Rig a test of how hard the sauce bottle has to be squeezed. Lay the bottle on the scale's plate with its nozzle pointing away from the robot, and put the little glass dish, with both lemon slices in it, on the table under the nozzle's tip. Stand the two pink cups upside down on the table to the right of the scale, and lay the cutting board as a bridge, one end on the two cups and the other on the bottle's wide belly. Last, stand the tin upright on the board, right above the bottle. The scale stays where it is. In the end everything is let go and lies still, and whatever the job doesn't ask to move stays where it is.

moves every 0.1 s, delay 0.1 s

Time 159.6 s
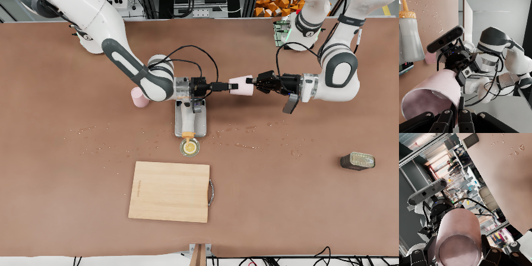C572 R529707363600501503498586551064e389627404 L536699364402512518488401499005e623603431

R498497501 L500498502
R498497501 L500498502
R498498502 L500498502
R498498502 L500498502
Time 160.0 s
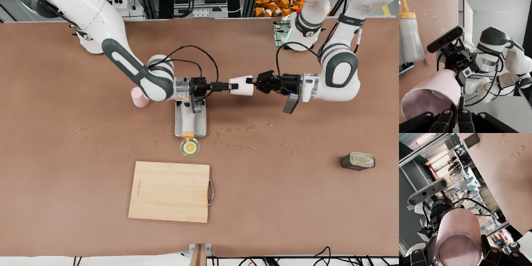C572 R529707363600501503498586551064e389627404 L536699364402512518488401499005e623603432

R498498502 L500498502
R498498502 L500499502
R498498502 L500499502500501500524
R498498502 L500499502500501500524
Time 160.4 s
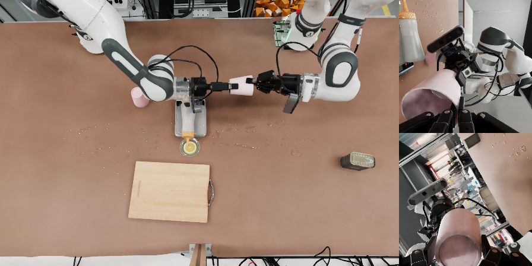C572 R529707363600501502498586550064e389627405 L536699364402512518488401500005e623603432

R498498502 L500499502500501500524
R498499501 L500501500500500499514
R497500500 L501502499
R497500500 L502502498
